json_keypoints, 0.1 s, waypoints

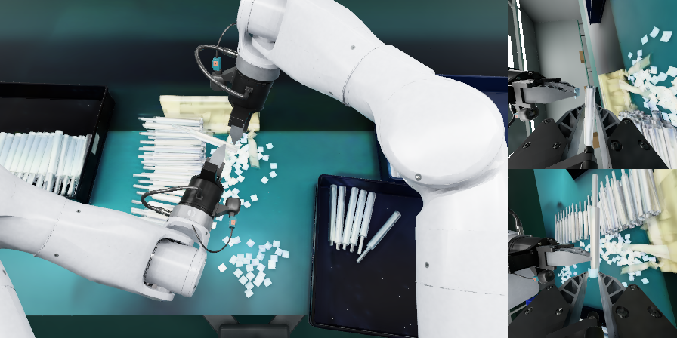R 453 32 173, -34 26 -91, 90 -21 -39, 13. L 441 66 149, 95 -28 -11, -6 18 -98, 15. Camera 107 -3 750, 43 0 -90, 0 -100 0
{"right": {"points": [493.7, 0.8, 281.4, 438.3, 35.2, 179.2, 468.3, 28.3, 166.2]}, "left": {"points": [326.3, 99.6, 162.0, 439.7, 69.1, 131.6, 441.9, 62.9, 165.6]}}

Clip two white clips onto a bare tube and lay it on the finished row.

{"right": {"points": [493.7, 0.0, 275.0, 443.6, 32.5, 170.4, 461.5, 28.5, 162.5]}, "left": {"points": [324.8, 100.8, 155.8, 439.3, 68.7, 136.9, 439.8, 65.3, 156.6]}}
